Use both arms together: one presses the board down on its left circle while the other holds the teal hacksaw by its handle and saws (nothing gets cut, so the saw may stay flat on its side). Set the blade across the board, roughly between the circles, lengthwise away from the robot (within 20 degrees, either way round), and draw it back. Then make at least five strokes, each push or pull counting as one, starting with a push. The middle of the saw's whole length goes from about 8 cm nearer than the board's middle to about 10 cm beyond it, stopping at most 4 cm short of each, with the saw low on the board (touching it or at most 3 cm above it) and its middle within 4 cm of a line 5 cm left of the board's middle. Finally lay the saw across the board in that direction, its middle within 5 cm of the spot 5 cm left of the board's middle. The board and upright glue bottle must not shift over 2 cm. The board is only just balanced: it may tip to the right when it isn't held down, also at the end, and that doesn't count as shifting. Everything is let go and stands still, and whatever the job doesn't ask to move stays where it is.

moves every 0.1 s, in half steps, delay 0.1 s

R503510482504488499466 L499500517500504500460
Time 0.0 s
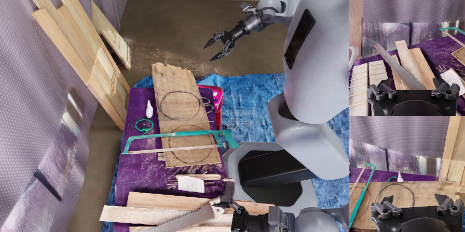C553 R530662457421558482478501598090e676618448 L520696295421557524531502595090e660612273

R504520465506478498466 L497500531499506498460
R510532450506468495476 L494500549499510498460
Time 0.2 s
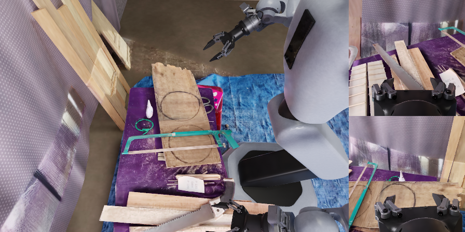C553 R530663453422559477471498596063e676617452 L520696298422557525533502595061e659613273

R512538443509462495493e486464583 L494500558499512498460
R514540442510462494500e478464586 L494500558500512497460
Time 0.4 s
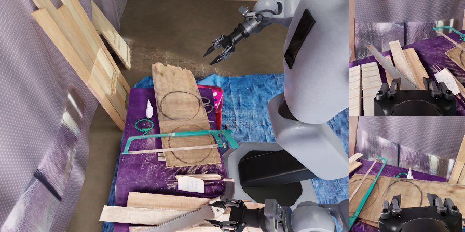C553 R531667447427560469458496590057e674614459 L520697303424558528537503593037e658614272

R516542442512462493500 L492500559500512497464
R515540440510460494500 L492502559499512498480
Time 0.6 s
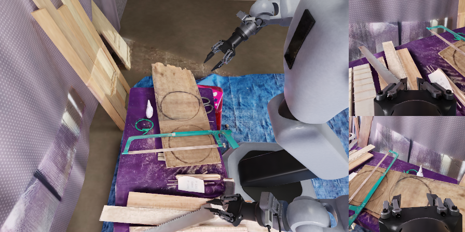C553 R532671442433564462446493584057e671611467 L519697309426559532540502591006e656615271

R514538442509460495500 L493502560499510498495
R514538442509462495500 L495504559500510497500
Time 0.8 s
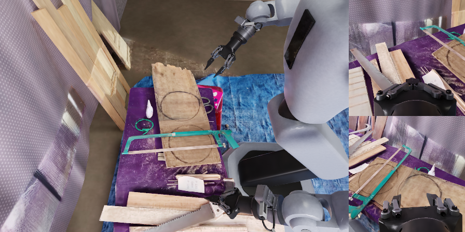C553 R534675436440567455434491574057e667610475 L518698315427560534544502590000e654617270

R514538442509462495500 L493504560500512497500
R514538442510460497500 L494506558499512498500
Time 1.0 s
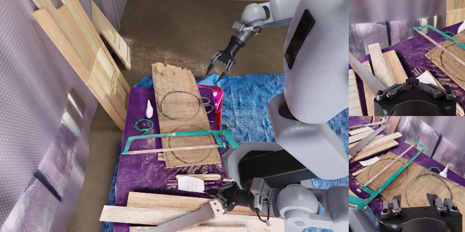C553 R535679430448569450424490564057e661610482 L518698321430561537547502588000e652619270

R515540443512460495500 L492504559499512498500
R518540443510460494500 L494506558499512498500
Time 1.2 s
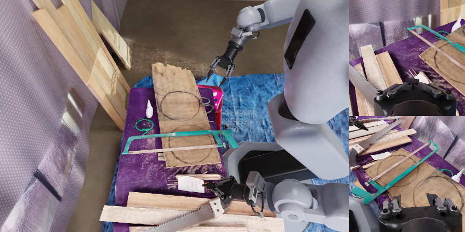C553 R537683424456572446416488552057e653610488 L518699327432562539551502586000e649621269

R518538443510462494500 L492506559499512498500
R517540446510462497500 L494510558500512497500
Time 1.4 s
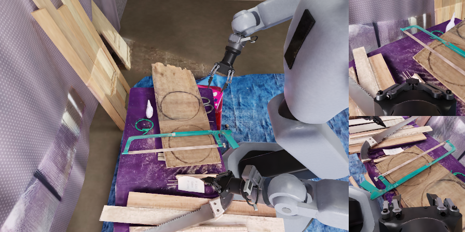C553 R539687418466575444409488539057e645610494 L517700333434563542555502584000e646624269

R519540445509460495500 L494510558500512497500
R520540446510460494500 L494514555499512498500
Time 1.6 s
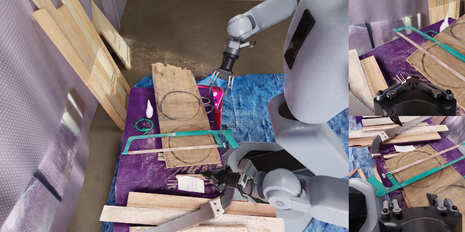C553 R541691412475578442404489525057e636613497 L516701338436563544558501581000e643627269

R517540449512462495500 L494512558499512498500
R520540449510462497500 L495514556499510496500
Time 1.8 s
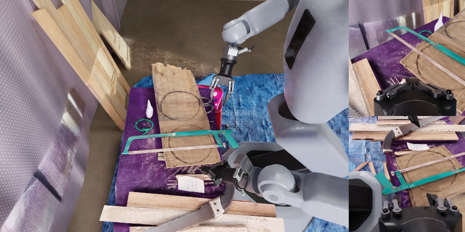C553 R543695408485581443401489511057e628617498 L516702344439564547562502579000e640630270

R522540448509462495500 L495514556500512497500
R526542450509462495500 L495516556500512497500
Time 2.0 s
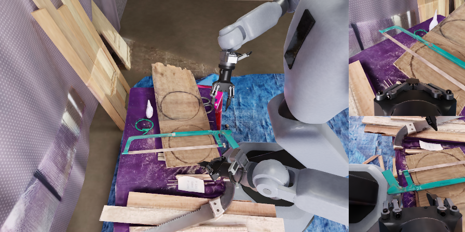C553 R546700403494583445400491497057e621622496 L515703350441565549565501576000e636633271

R524540454509464495500 L495518554497510497500
R515524472506478498500 L496508535499506498500
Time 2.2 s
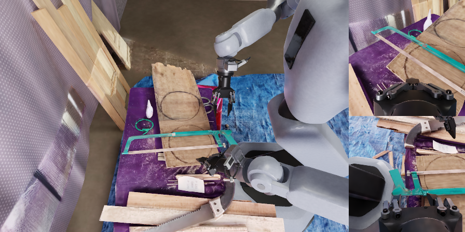C553 R549704398503585448402493483057e615627494 L515705355444566550568501574000e633635272

R512520477504482499500 L498508528502506499500e475510498
R519526479506478498500 L498512528500506497500e473510496
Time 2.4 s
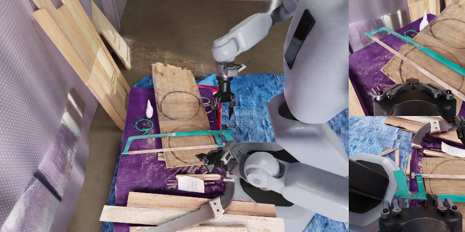C553 R550706396506586449403494477057e611630492 L515706358445566552569500572000e630637272

R516524476505480496500e451510494 L498512528499506498500
R513518484503484497500e453500500 L497508524
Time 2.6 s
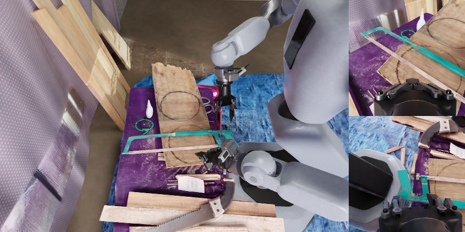C553 R552708393511586451405495469057e607631491 L514707361447566553571500571000e628638272

R512516493504486499500 L499508517500504500500
R512514495504488499500 L499506514
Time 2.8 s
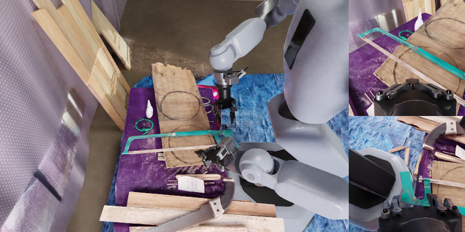C553 R553710393514587453407496465057e604632491 L514707363448566554571500570000e627639273

R508510491502492499500 L498506510499504498500
R508510494502494499500e473494505 L499504511
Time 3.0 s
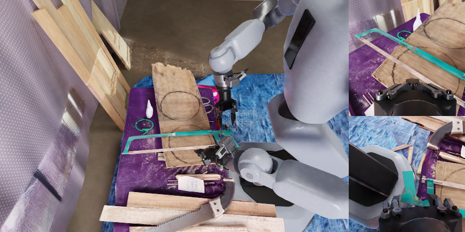C553 R554711392516588454408497462057e602632491 L514708364449567554572500569000e626640273

R509508495502492499500e470488507 L498504510
R507510499504492499500 L501506510
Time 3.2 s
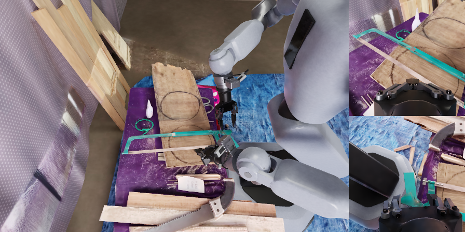C553 R555712391517588455409497459057e600632491 L514708365449567554573500569000e625640274

R506510498503494500500 L499506508500502500500e485500492
R506506495502496499500 L498504504e484498490
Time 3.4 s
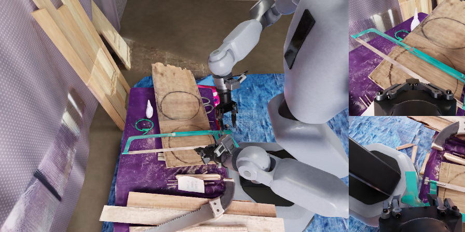C553 R555713391518588456409498458057e598632491 L514709366449567555573500568000e624641273

R503502497e484492506
Re485490507
